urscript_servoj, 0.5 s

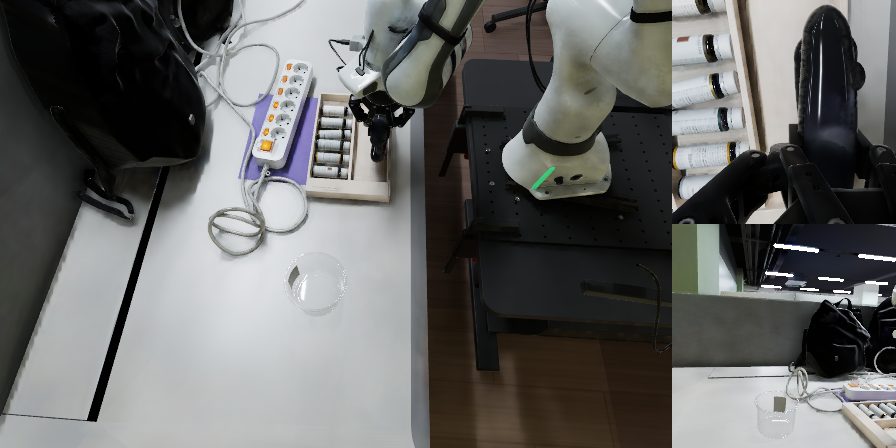R joints 35 5 -39 -164 23 166 -111, 339 -55 83, -2 3 -100, -99 11 2, 37. Camera 383 585 875, 4 -45 -89, -100 -7 -1
servoj([0.6138, 0.0814, -0.6882, -2.8617, 0.4022, 2.8923, -1.9350])
rq_move(148)

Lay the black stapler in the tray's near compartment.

servoj([0.5824, 0.1400, -0.6518, -2.8155, 0.4521, 2.9085, -1.9939])
rq_move(254)
